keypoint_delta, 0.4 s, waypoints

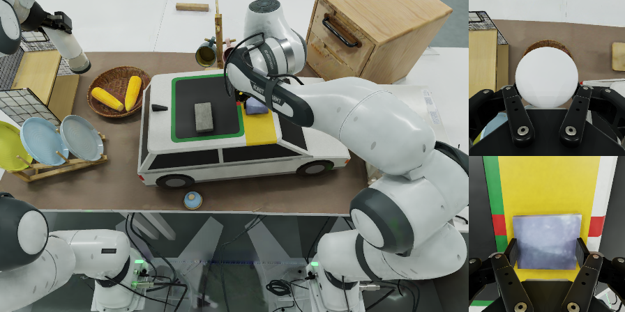R 57 731 584, 0 100 0, 99 0 12, 69. L -508 530 695, -2 82 57, 100 0 4, 62. Camera 979, -1 88 48, 100 2 0

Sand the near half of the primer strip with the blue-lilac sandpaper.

R497498499542501505463500494 L500500500460500499540500502
